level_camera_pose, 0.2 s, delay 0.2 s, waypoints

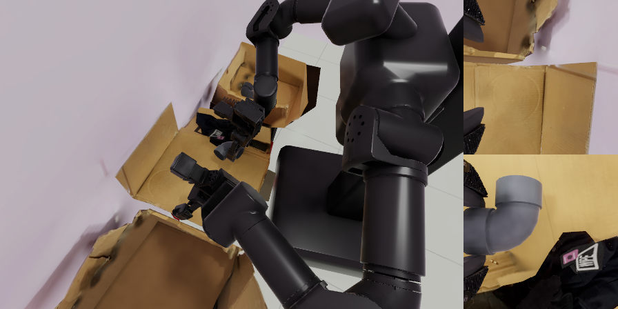R 25 886 540, -12 99 1, 62 7 78, 58. L -151 740 304, -60 76 24, 37 0 93, 80. Camera 1031, 0 86 52, 100 0 0
R506721385488599501562507578058 L462685326440576524537500593080

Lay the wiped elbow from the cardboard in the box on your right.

R506710387487599501562507578017 L462685326440577524537500593079
